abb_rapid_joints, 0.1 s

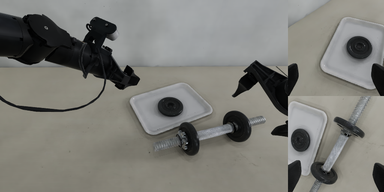R joints 12 63 -44 0 47 61, 258 -246 188, 45 9 -89, -66 -64 -40, 100. L joints -27 96 -64 -41 18 54, 399 58 196, 57 -50 -65, -70 -72 -6, 100. Camera 13 -10 446, 75 2 -66, 1 -100 -2
T_ROB_R: MoveAbsJ [12.1,63.0,-44.2,0.2,47.0,61.3], vmax, fine, tool0;
T_ROB_R: g_MoveTo 100.0;
T_ROB_L: MoveAbsJ [-26.6,95.6,-63.7,-40.8,18.0,54.5], vmax, fine, tool0;
T_ROB_L: g_MoveTo 100.0;

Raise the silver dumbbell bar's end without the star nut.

T_ROB_R: MoveAbsJ [13.0,69.6,-49.0,0.3,50.7,67.5], vmax, fine, tool0;
T_ROB_L: MoveAbsJ [-29.1,102.7,-69.0,-44.4,18.6,58.2], vmax, fine, tool0;
